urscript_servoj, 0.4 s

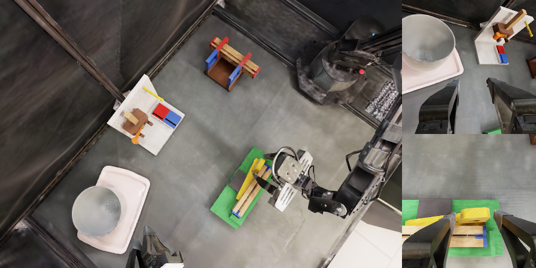R joints 24 18 19 -46 74 130, -2 -97 78, 72 8 -69, 11 -99 0, 47. L joints -13 -25 48 61 70 -138, 121 203 199, 76 -33 -56, -6 -90 44, 36. Camera 97 35 766, 12 -14 -98, -77 -64 0
servoj([0.4232, 0.3209, 0.3386, -0.7971, 1.2961, 2.2722]) # right
rq_move(70) # right
servoj([-0.2290, -0.4367, 0.8424, 1.0657, 1.2210, -2.4077]) # left
rq_move(113) # left

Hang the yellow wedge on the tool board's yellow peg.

servoj([0.4220, 0.3191, 0.3408, -0.7995, 1.2930, 2.2708]) # right
rq_move(246) # right
rq_move(109) # left
